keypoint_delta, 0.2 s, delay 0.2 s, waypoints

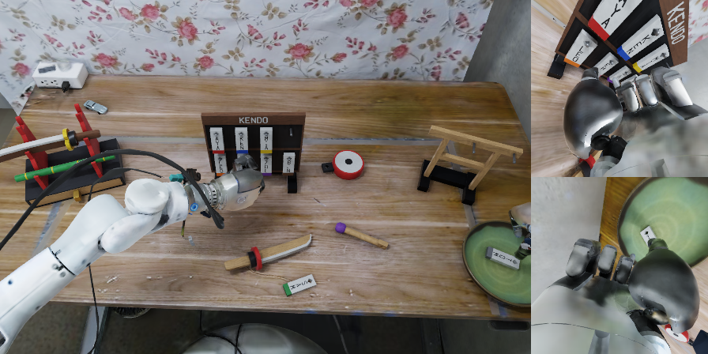R 539 783 375, 8 100 -3, -36 0 -93, 38, tips 29 -135 247, 29 -183 246, 29 -143 144, 51 -138 138, 63 -148 117. L -52 761 548, 1 37 93, 100 -1 -1, 34, tips -45 147 230, -43 191 229, -14 157 133, 6 160 130, 24 168 117. Camera 877, 0 82 57, 100 0 0

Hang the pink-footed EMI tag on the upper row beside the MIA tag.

R500500500501499505499500496t500499500i500501500 L499503499505502500496502500t500501500i500500500
